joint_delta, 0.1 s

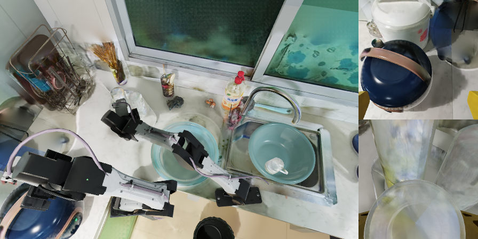R joints 60 146 131 -31 40 29, 410 263 122, 82 14 -55, 21 -98 6, 66. L joints 77 53 94 -79 0 0, 41 420 395, 17 79 -60, 98 -21 0, 94. Camera -120 31 972, 49 -3 -87, -8 -100 -1

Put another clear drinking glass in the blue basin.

R504473499502512497458 L500500500500500500501
